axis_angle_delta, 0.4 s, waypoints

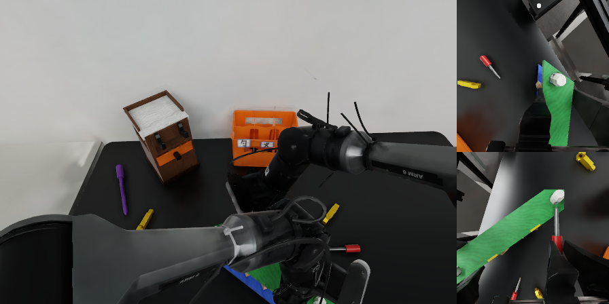R 267 1 131, -11 33 -94, 95 33 0, 16. L 118 -79 118, -14 -18 -97, -80 60 0, 51. Camera 27 36 628, 65 3 -76, -1 -100 -4

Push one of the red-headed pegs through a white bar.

right position: -0.1 0.7 -0.5; rotation: 0.91 0.40 -0.14 2.6; gripper: 1.0
left position: 0.0 0.0 0.0; rotation: -0.19 0.38 -0.91 0.1; gripper: 4.6
